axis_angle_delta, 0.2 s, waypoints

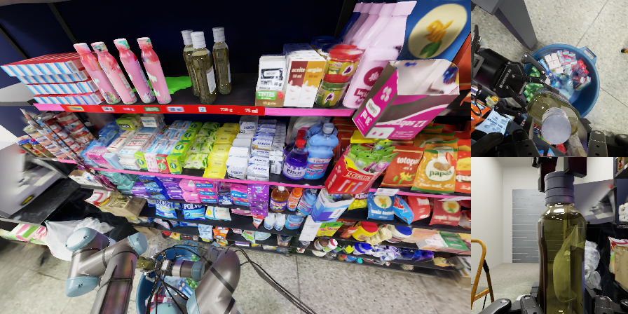R 171 576 801, -6 100 0, 100 6 0, 52. L 168 584 936, 0 0 -100, -53 85 0, 56. Camera 80 -16 1773, 69 16 -70, 15 -99 -8

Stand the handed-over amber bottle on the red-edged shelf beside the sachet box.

right position: 0.0 0.0 0.2; rotation: 0.42 -0.34 0.84 0.5; gripper: 1.3
left position: -0.5 -0.1 3.0; gripper: 5.6
